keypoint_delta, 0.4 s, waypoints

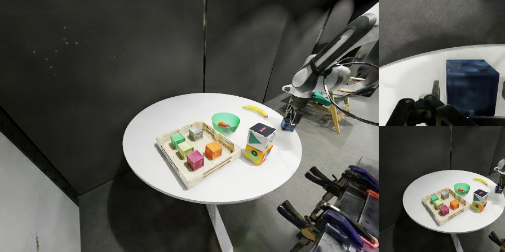R 539 441 633, -1 100 -1, -34 -1 -94, 80. Camera 476, -2 57 82, 100 4 0

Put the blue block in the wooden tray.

R502499500500500503500502502
